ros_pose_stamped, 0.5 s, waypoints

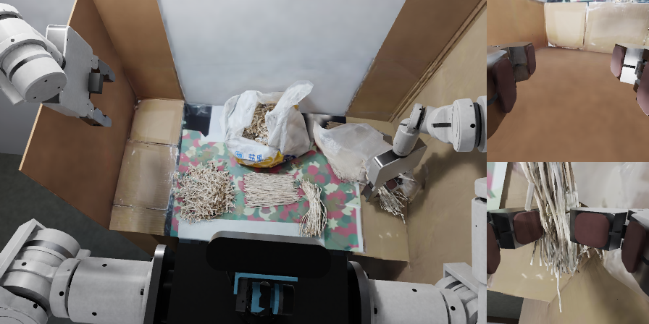R 404 -435 20, -11 -17 -98, 45 -88 10, 6. L 466 414 405, 31 2 -95, -95 1 -31, 102. Camera -27 34 1266, 38 1 -93, 8 -100 2
right_pose: {position: {x: 0.4044, y: -0.4345, z: 0.0199}, orientation: {x: 0.968, y: 0.229, z: -0.074, w: 0.072}}
right_gripper: {position: 0.0060}
left_pose: {position: {x: 0.4664, y: 0.4137, z: 0.4052}, orientation: {x: -0.696, y: 0.701, z: -0.102, w: 0.118}}
left_gripper: {position: 0.1020}

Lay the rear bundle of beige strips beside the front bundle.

right_pose: {position: {x: 0.4079, y: -0.4350, z: 0.0226}, orientation: {x: 0.968, y: 0.229, z: -0.072, w: 0.072}}
right_gripper: {position: 0.0171}
left_pose: {position: {x: 0.4661, y: 0.4114, z: 0.4061}, orientation: {x: -0.696, y: 0.701, z: -0.103, w: 0.119}}
